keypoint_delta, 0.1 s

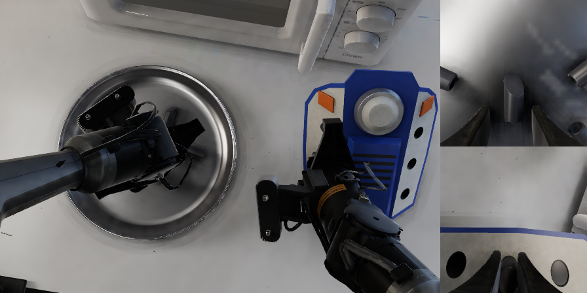R 130 805 159, -2 84 54, -5 -54 84, 13. L -100 878 176, -8 99 11, 83 1 56, 33. Camera 893, 0 98 22, 100 0 0

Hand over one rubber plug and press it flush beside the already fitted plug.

R500500500500497504500503496 L500500500504501503497501498
